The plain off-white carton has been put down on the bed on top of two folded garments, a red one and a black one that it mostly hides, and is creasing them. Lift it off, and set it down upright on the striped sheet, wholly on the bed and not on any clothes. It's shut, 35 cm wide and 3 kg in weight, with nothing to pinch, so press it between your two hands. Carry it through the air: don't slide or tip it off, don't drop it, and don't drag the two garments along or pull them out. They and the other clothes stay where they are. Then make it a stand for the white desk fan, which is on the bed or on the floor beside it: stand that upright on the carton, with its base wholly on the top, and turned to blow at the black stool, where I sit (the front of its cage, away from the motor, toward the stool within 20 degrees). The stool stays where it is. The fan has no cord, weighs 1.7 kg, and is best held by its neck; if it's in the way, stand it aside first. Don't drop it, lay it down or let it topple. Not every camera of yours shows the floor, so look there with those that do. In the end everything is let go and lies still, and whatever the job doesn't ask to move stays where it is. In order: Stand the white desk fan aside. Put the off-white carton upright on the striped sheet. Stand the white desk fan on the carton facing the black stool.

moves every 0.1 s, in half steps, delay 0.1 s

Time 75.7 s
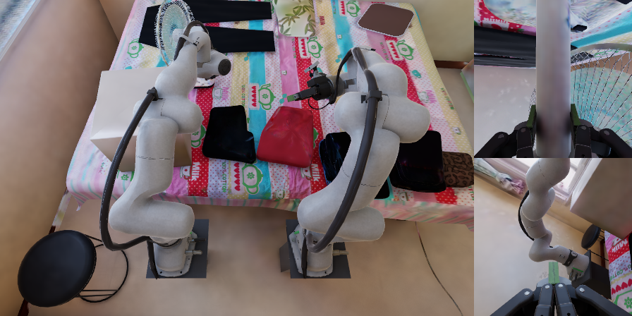C563 R549696418408491462474586544000e592635352 L448736532456543579413501451043e444670377

L496390504507504505490
L494378505507504507490
L493368507507506509490
L491376507507506509490
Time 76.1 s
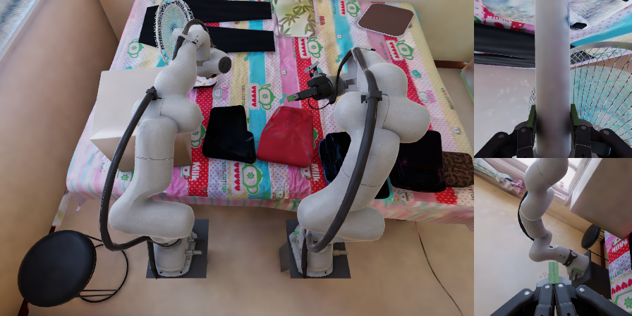C563 R549696418408491462474586544000e592635352 L449733531456544578413502450043e443668376

L489388507507506509490
L489398507507504511490
L487406507507504511490
L487408509509504511490
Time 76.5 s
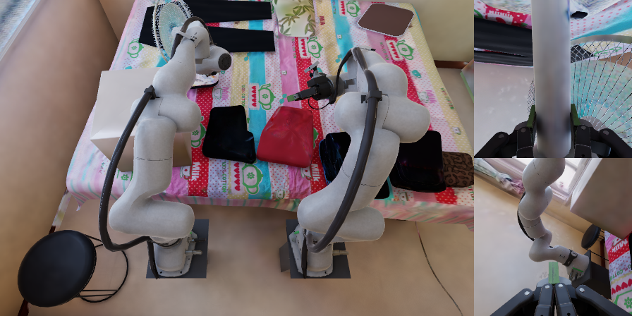C563 R549696418408491462474586544000e592635352 L449731531456544578413502450043e443666375

L487406509509504511490
L487410509509504509490
L491426507507504509490
L494454503505504506490
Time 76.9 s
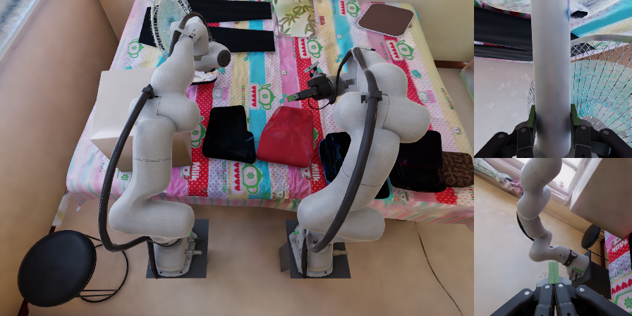C563 R549696418408491462474586544000e592635352 L447721532456541580413501451043e443664374

L500488500
L504514498
L506524499
L506520501
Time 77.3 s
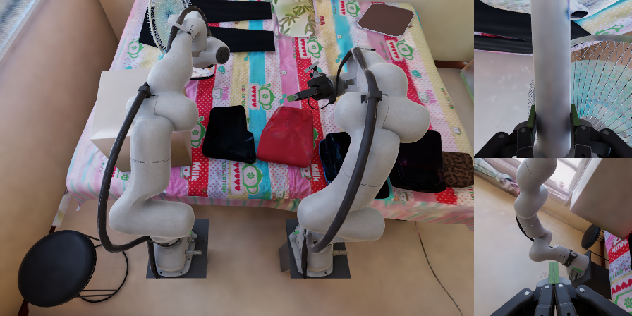C563 R549696418408491462474586544000e592635352 L447718531456540581412499453043e442661373

L503508506
L501498510
L499494512
L499494512
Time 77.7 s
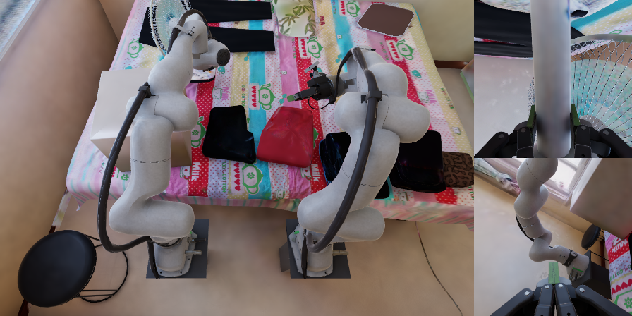C563 R549696418408491462474586544000e592635352 L447720531456541580412499452043e442661373

L501494512
L503496510
L503498508
L503502506
